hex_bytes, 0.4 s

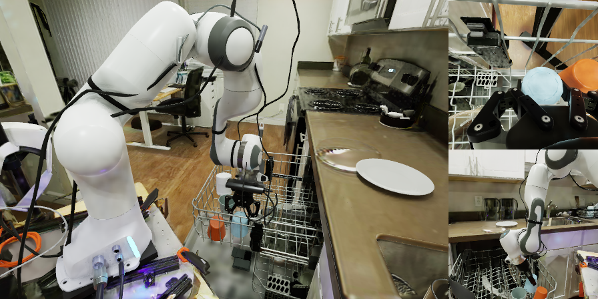R 59 648 626, -14 89 -44, -97 -3 26, 66. Camera 410, 0 46 89, 100 0 0

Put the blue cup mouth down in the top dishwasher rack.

7F77FE84A8027FB801B54
